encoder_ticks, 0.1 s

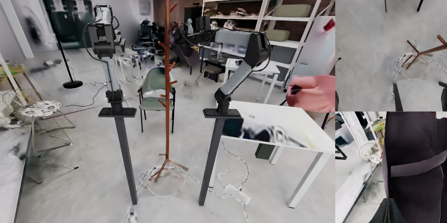R joints 40 62 62 -13 -16 14, 259 -38 1367, 55 81 -21, 75 -59 -30, 3. L joints 12 78 98 -83 6 12, 281 353 1307, 46 0 -89, -2 -100 -1, 98. Camera -796 14 1518, 85 0 -53, 0 -100 1
2501,2759,2758,1902,1869,2206,3,2186,2934,3159,1105,2111,2184,98

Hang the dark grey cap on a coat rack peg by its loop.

2527,2755,2646,2080,1934,2219,0,2186,2934,3159,1105,2111,2184,98
